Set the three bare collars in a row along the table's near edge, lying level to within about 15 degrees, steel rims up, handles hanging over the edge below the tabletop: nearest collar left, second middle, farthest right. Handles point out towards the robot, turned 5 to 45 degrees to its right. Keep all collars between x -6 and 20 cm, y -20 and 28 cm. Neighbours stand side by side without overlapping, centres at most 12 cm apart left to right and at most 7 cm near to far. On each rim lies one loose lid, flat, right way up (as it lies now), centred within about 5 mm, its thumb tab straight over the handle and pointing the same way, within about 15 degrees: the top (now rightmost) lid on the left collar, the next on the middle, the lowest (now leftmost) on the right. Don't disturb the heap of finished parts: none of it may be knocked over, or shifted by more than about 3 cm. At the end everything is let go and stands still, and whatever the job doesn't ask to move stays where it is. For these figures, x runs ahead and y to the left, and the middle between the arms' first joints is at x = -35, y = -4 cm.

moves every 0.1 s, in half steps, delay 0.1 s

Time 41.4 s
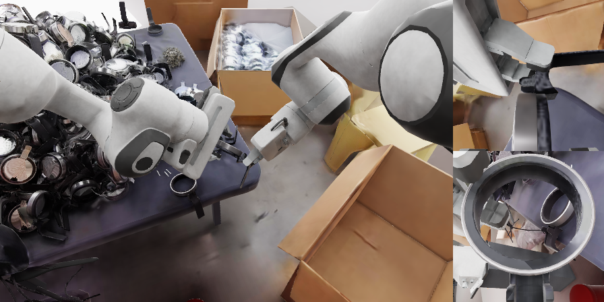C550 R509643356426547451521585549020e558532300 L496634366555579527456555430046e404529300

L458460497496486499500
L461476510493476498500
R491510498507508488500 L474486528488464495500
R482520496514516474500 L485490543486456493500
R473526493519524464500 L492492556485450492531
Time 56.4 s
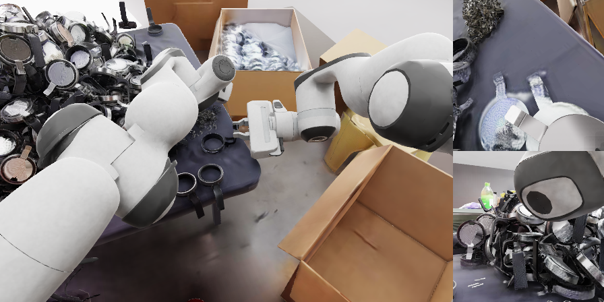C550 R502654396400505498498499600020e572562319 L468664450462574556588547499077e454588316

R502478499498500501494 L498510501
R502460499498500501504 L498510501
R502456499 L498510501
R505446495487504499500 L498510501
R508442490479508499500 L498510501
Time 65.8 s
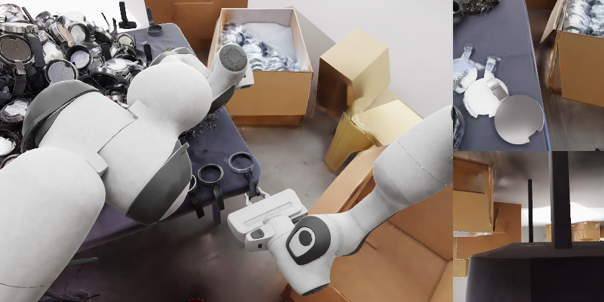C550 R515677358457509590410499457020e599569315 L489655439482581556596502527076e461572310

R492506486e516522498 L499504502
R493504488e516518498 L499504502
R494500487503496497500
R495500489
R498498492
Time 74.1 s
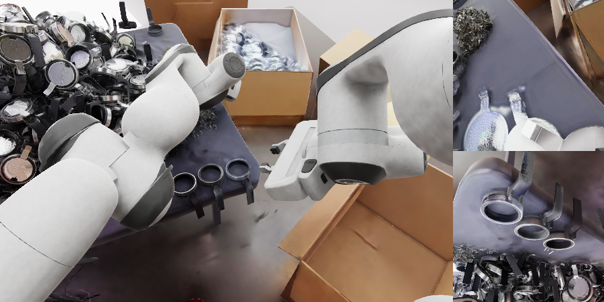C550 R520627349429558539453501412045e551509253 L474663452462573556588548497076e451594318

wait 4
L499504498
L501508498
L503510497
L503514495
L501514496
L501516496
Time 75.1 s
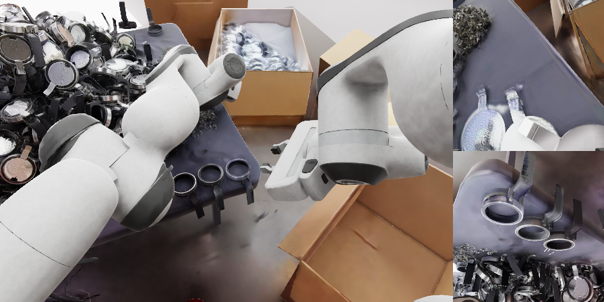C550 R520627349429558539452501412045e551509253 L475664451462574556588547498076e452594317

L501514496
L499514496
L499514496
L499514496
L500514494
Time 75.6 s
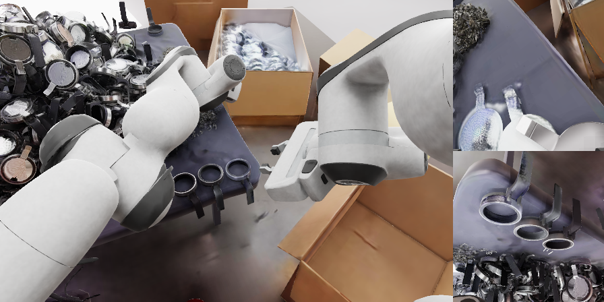C550 R520627349428558539452500412045e551509254 L475664451462573556588547498076e451595317

R501498504 L500514494
R499498504 L501514489
R499498504 L502514485
L504514478
L505514472
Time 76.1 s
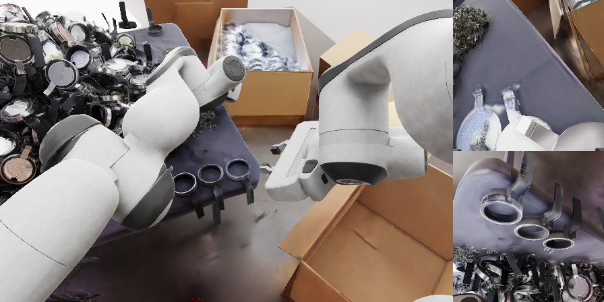C550 R520627349428557539453500412045e552509254 L475664452463573558588547498076e452594317

L505514465
L506514461495496503500
L503514464495496503500
L499514467493496504500
L497514472493498504500
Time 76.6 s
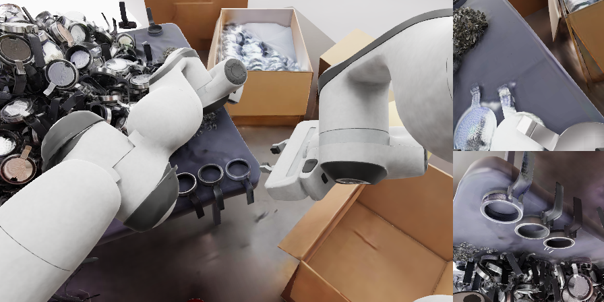C550 R520627349428557539453501412045e552509254 L477664450463572559589546499076e454592316

L494514477495498503500
L494512479495498503500
L492512479495498503500
L493490481497490490500
L494470485500480475500
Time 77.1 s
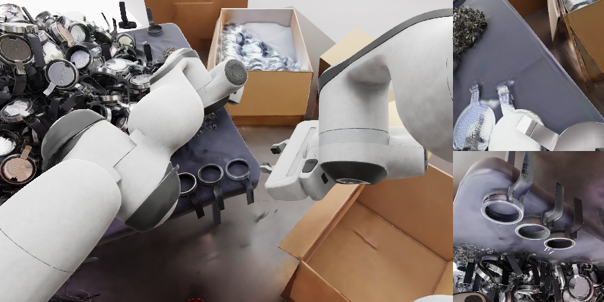C550 R520627349428558539453501412045e552509254 L477664450464572559589546499076e455590316

L512462474501474465500
L528456466501472456500
L526464466499480467500
L531468461498480469500
L530476459498480469500
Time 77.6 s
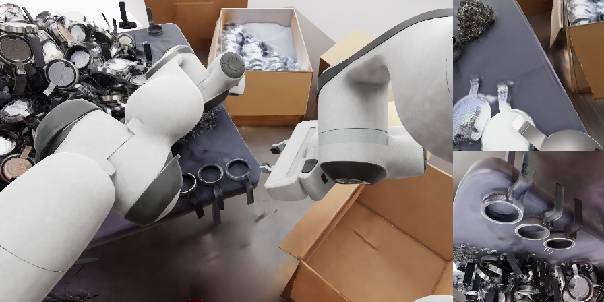C550 R520627349428558539453501412045e552509254 L481660447471576558596527512076e457584315

L528478459498480469500
L518482466498484478500
L513480470497486480500
L511480472497488480500e505452488
L512480474497488480500
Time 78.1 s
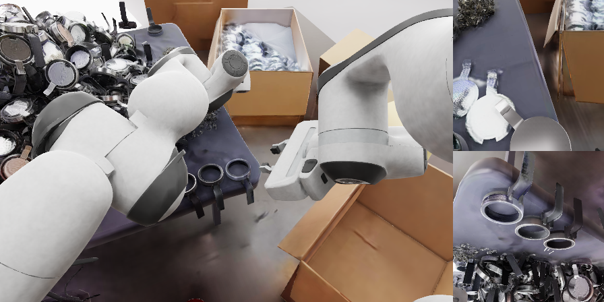C550 R520627349428558539453501412045e552509254 L485659444477578558597515520076e459579313

L510480475497488482500
L508478477498490484500
L508478477498490484500
L507480480496490486500
L503484481495492491500
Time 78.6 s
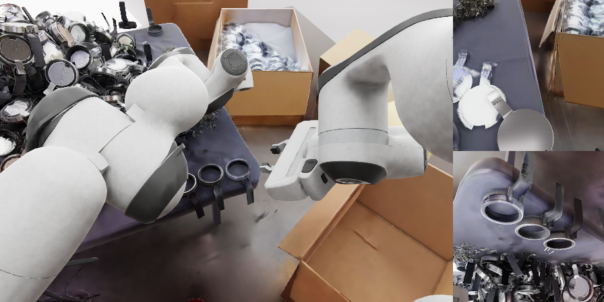C550 R520627349428558539453501412045e552509254 L488657442481580557597505525076e459576312

L500486484496494493500
L498488484497496495500
L498488486497496495500
L496486486497496495500
L497486488
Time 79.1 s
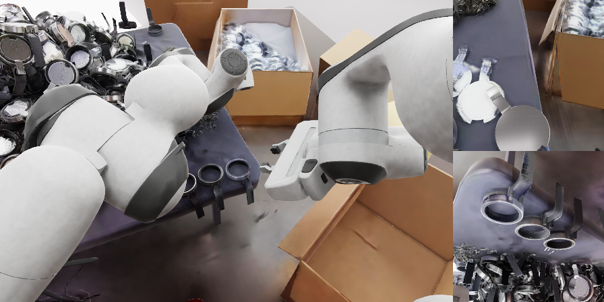C550 R520627349428558539453501412045e552509254 L489657441482580557596503526076e460574312

L497488490
L497494495
hold
hold
L499504504
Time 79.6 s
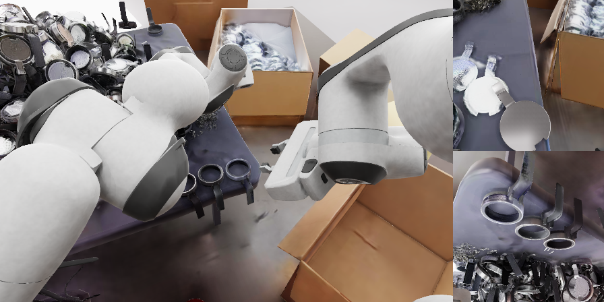C550 R520627349428558539453501412045e552509254 L489655439483581555596501528076e460571311

L501502504
L502502506
L503502505
L503502503
L503502503
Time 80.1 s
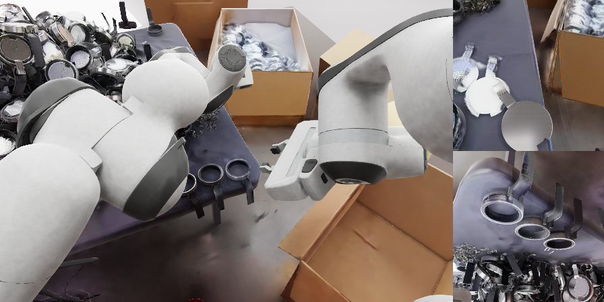C550 R520627349428558539453501412045e552509254 L488655439483581556596502527076e460571311

L501502504
L501502504
L501502504
L501502504
L501502504
L501502504
L501502504
L501502504
L501502504
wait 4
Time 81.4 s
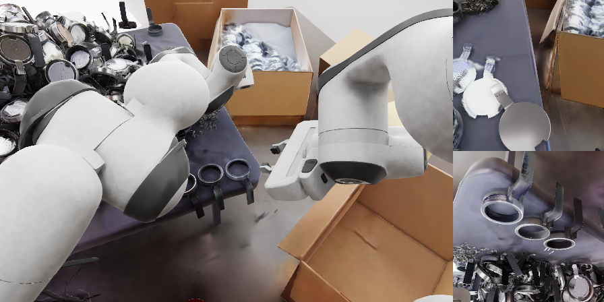C550 R520627349428558539453501412045e552509254 L489655440483581556596502527076e460572311

hold
L494514524502500501500
L489528551505500503500
L486540570507500502500
L485548576507500504500
L493540560507500502500
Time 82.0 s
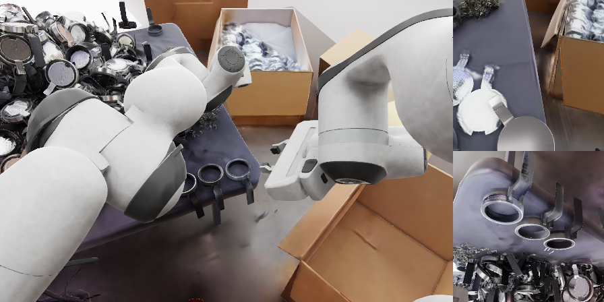C550 R520627349428558539453501412045e552509254 L487658445482580558596502528076e458579313

L499534544
L504526532
L505516519
L503510512
L500510506
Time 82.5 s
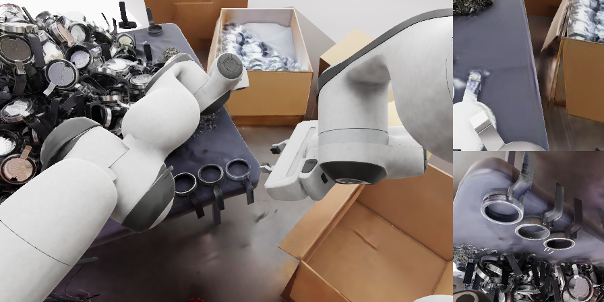C550 R520627349428558539453501412045e552509254 L486665452481578560596502528076e451596317

L494510502
L492510500
L492510500
L492510500
L492510500
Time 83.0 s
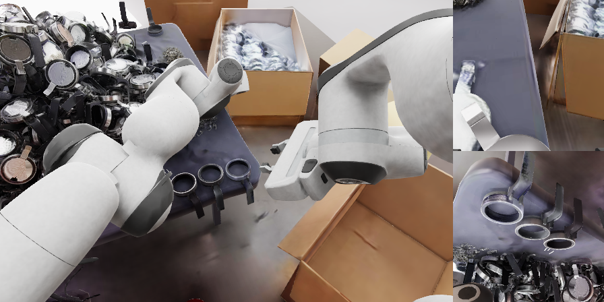C550 R520627349428558539453501412045e552509254 L486669451481578560596503527076e450600317

L492508500
L494506502
L494504502
L494502502
L494502502
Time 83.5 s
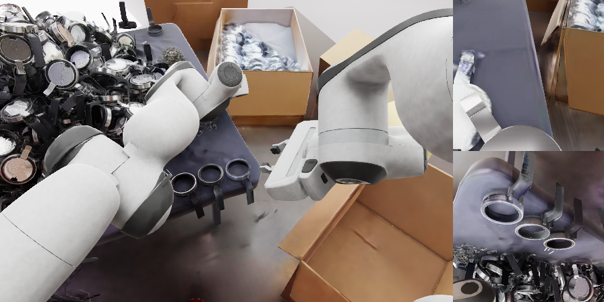C550 R520627349428558539453501412045e552509254 L486671451481578559596503527076e450601317

L494502502
L494504502
L494506500
L494506500
L494506500
L494506500
L494506500
L494506500
L494506500
L494506500
L494506500
L494504500
L494502500
L494502500502498499495
L494502500502498499495
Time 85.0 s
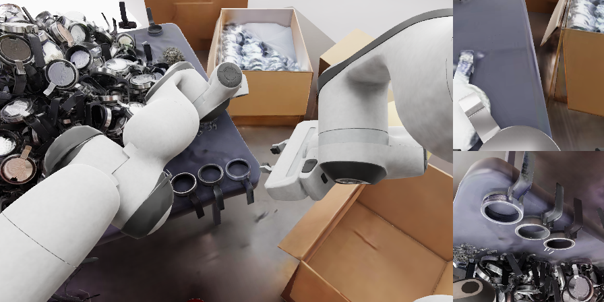C550 R520627349428558539453501412045e552509254 L486671451481578560596503527075e450601317

L494502500502498499493
L493498496502498499493
L493496496500498500495
L494498493500496500493e504492499
L495498491498496501493e504492499
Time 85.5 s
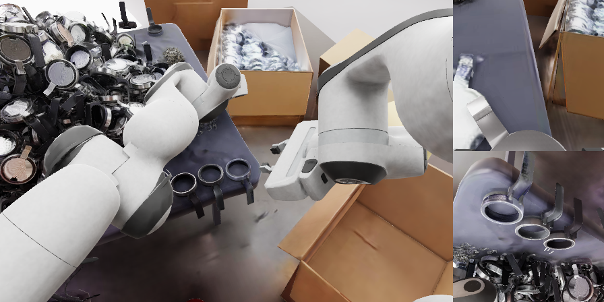C550 R520627349428558539453501412045e552509254 L485671451482577561597502526059e450601317

L500500500500500500500
hold
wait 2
L500500500500500500495
L500500500500500500495
L500500500500500500495
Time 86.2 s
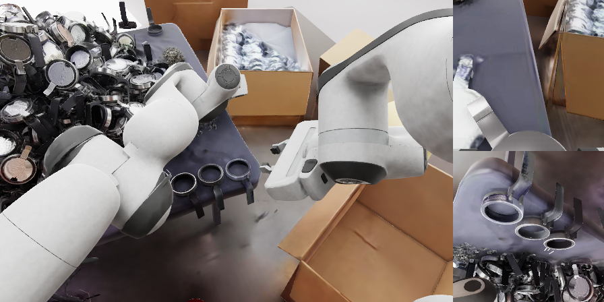C550 R520627349428558539453501412045e552509254 L485671451483577562597502525056e450601317

L500500500500500500506
hold
L501474498
L502448493
L510406483500488500500
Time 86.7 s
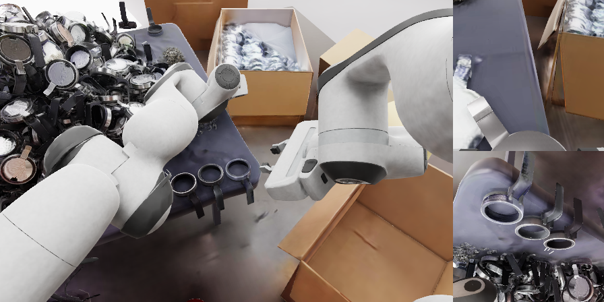C550 R520627349428558539453501412045e552509254 L486671452483577562597501525056e451599317

L513370470499478502500
L511376439495464503500
L499398411488456503500
L486434410488460503500
L476452401488458501500
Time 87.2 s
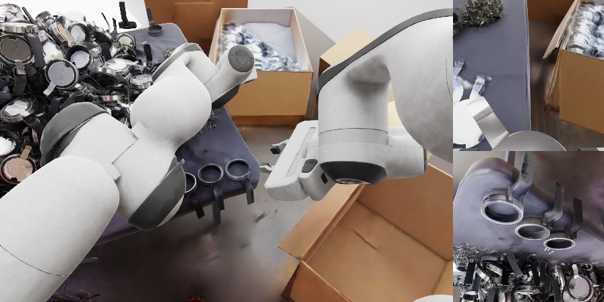C550 R520627349428558539453501412045e552509254 L491654445476577558592499540056e459583313

L466460395488454501500
L464464412490460501500
L469460407489458499500
L469458399489452497500
L471464417491462496500
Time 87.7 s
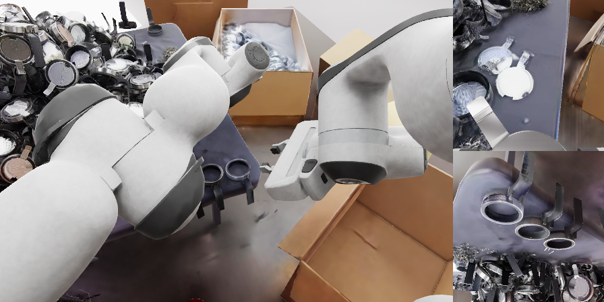C550 R520627349428558539453501412045e552509254 L490652433464580548581501558056e467570305

L474466410490458494500
L472470404492452492500
L470474394492446492500
L470474388491442490500
L470474386491442490500
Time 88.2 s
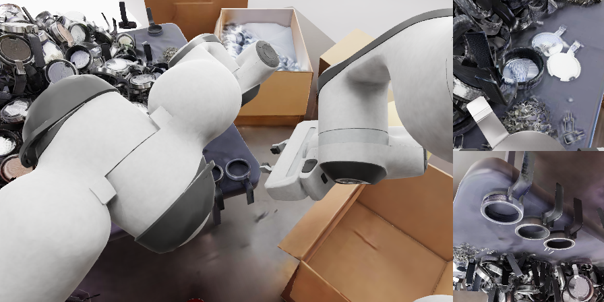C550 R520627349428558539453501412045e552509254 L488650419454582535563502578056e471562298

L468476387491440490500
L467478391493440489500
L465480393493440489500
L464482398495440489500
L464484398495440489500
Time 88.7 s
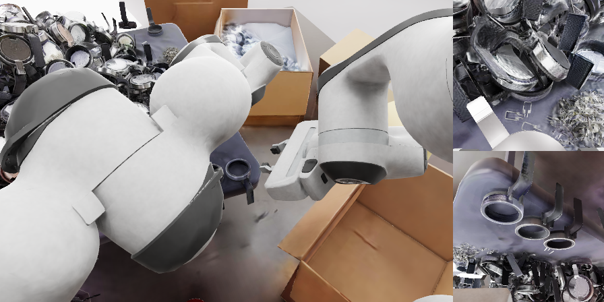C550 R520627349428558539453501412045e552509254 L484649402448584516533502595056e473556292

L465486402495440489500
L465488402495440491500
L468490405495440491500
L469490407496440493500e485450473
L470490411496440493500e484452477
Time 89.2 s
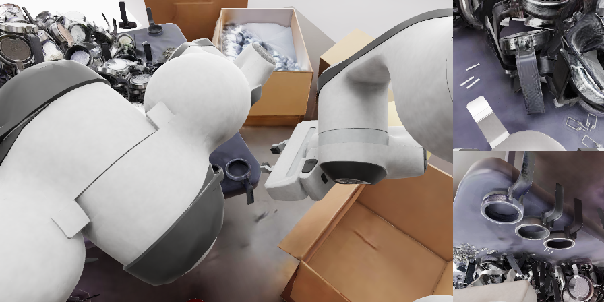C550 R520627349428558539453501412045e552509254 L479651389448585497498502600056e474552288

L472490412496440493500
L475490414496440493500
L477492415496440493500
L480492418496440493500
L479494423495440495500
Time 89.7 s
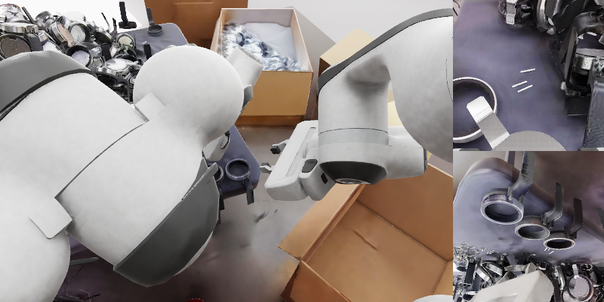C550 R520627349428558539453501412045e552509254 L475653377452585480463501593056e472548287

L480494427495440495500
L481498430493440498500
L482498434493440498500
L485500438493438496500
L486502446493438496500
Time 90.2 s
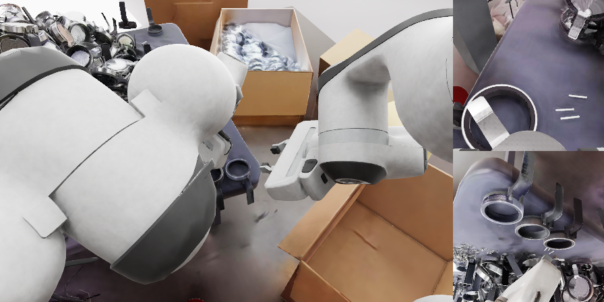C550 R520627349428558539453501412045e552509254 L471656368459584463434501575056e472548288

L487502450491438496500
L488502454489440497500
L491504459489442497500
L496502468491456496500
L495504466489454497500
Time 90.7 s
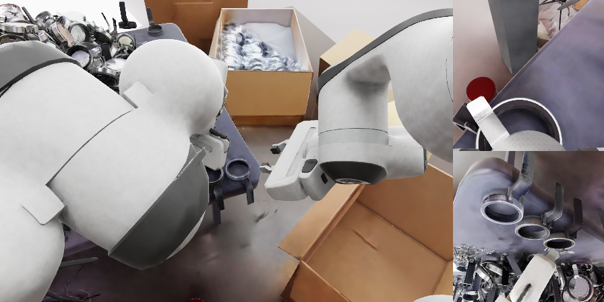C550 R520627349428558539453501412045e552509254 L470658363473582450413501550056e470548290

L487510460485452498500
L482512457483454498500
L477516454481448497500
L476522457481442497500
L500500500500500500500
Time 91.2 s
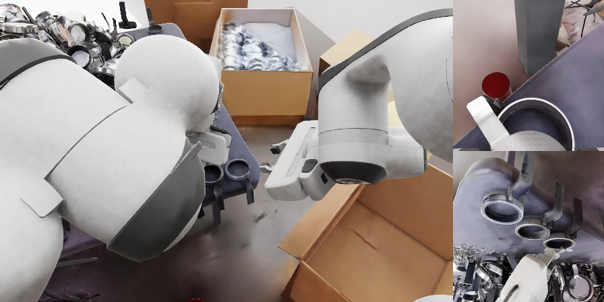C550 R520627349428558539453501412045e552509254 L471658361481582445406501534056e469548291

L500500500500500500500
L512490507504510499500
L516488504504506499500
L507490502
L501492502
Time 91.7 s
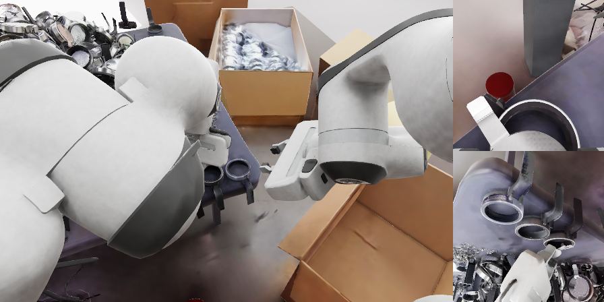C550 R520627349428558539453501412045e552509254 L471659361482581444405500531056e468548292

L498492501
L498492501
L498490486498494499500
L500488475496486499500
L500488471495484497500
L498494468491474496500
L496496468490466494500
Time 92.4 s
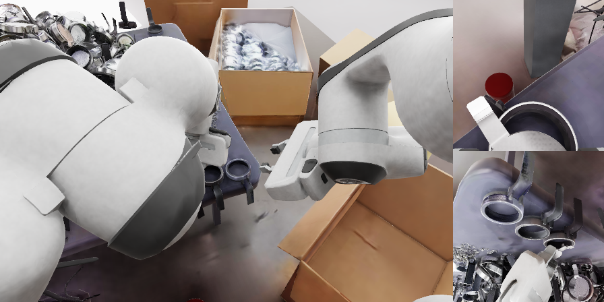C550 R520627349428558539453501412045e552509254 L471659360482581444404499529056e469548292

L495498472490464492500
L494500479492462492500
L493502483491462490500
L494502485491462490500
L496500485491466490500
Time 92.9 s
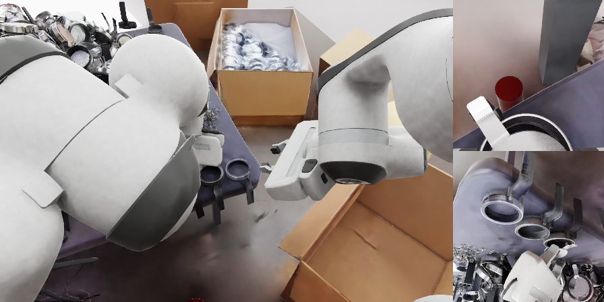C550 R520627349428558539453501412045e552509254 L468660358492579439401500513056e467548293

L503498487492474492500
L509498487494480493500
L515496488496486493500
L517496487496488493500
L515496488496488493500
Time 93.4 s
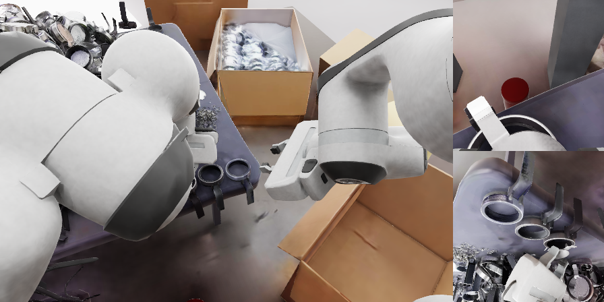C550 R520627349428558539453501412045e552509254 L466660358498578437400501505056e466548295

L515496488496488493500
L511496489497492495500
L506496492497494497500
L503496495
L501496498
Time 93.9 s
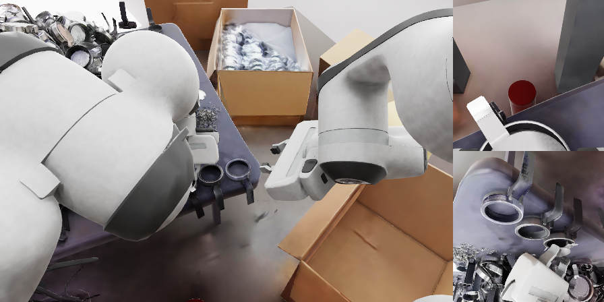C550 R520627349428558539453501412045e552509254 L468661357502576435400503500056e466548295

L499494498
L500494500
L502494499
hold
hold
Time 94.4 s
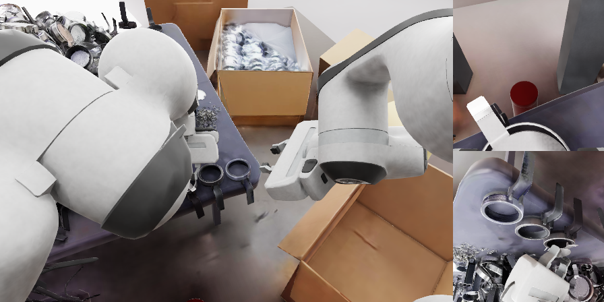C550 R520627349428558539453501412045e552509254 L468660356503576435400504499056e465548295

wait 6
L498508499
L499514496
L499520496
L499522496
L498524501
